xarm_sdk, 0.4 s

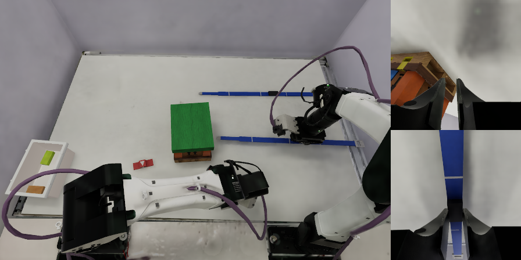R 312 -373 44, 1 9 -100, 100 -3 1, 19. L 177 -36 53, 39 -2 -92, -86 35 -37, 14. Camera 9 3 706, 45 1 -89, 2 -100 -1
right.set_servo_cartesian([312.2, -373.5, 43.9, 179.5, -5.2, 88.4])
right.set_gripper_position(172)
left.set_servo_cartesian([177.2, -36.4, 53.1, -158.1, 6.7, -109.3])
left.set_gripper_position(126)

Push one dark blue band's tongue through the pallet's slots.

right.set_servo_cartesian([284.0, -366.3, 31.7, 180.1, -5.2, 88.9])
right.set_gripper_position(59)
left.set_servo_cartesian([187.5, -24.4, 51.1, -154.8, 9.4, -106.8])
left.set_gripper_position(128)
